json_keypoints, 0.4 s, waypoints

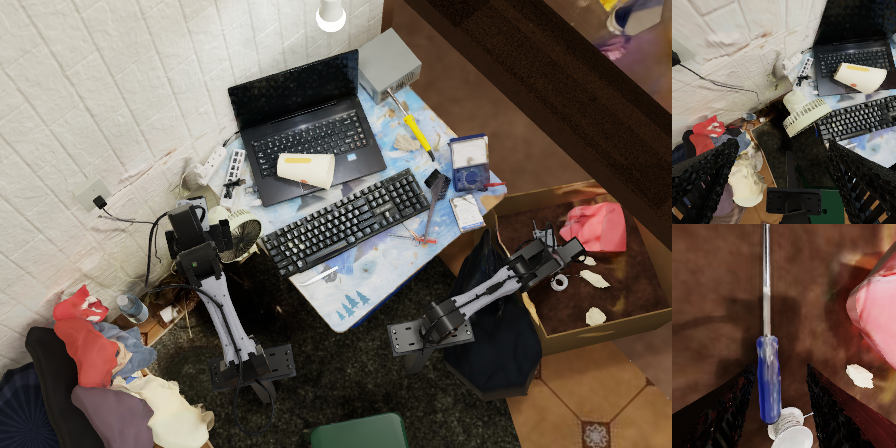R 220 -696 22, 30 -25 -92, 1 -97 26, 54. L 269 275 710, 53 2 -85, 1 -100 -2, 93. Camera -355 84 2518, 31 -6 -95, -19 -98 0
{"right": {"points": [184.1, -666.2, 132.0, 219.9, -659.9, 11.8, 220.7, -731.5, 31.2]}, "left": {"points": [205.5, 272.3, 812.1, 269.5, 218.4, 709.3, 268.0, 331.1, 711.1]}}

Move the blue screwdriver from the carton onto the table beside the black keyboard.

{"right": {"points": [183.4, -661.0, 126.5, 217.9, -654.1, 6.8, 218.8, -720.2, 22.6]}, "left": {"points": [205.5, 272.2, 812.2, 269.6, 217.8, 709.3, 268.1, 331.7, 711.2]}}
